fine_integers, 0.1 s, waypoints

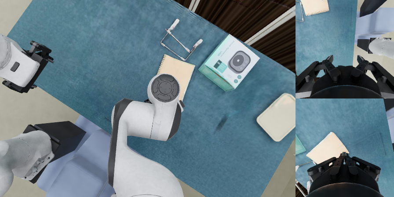R 478 -100 110, 2 1 -100, -90 44 -2, 2. L 328 245 312, -2 -1 -100, -100 -1 2, 85. Camera 399 -99 890, 6 4 -100, 53 -85 0
47849,-9996,10999,-16528,26440,-131,152,32776,24516,31180,22151,-22006,-71,8494

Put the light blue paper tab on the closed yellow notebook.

54062,-11255,6245,-16651,26625,-29,41,32773,24515,31178,22151,-22006,-72,8495
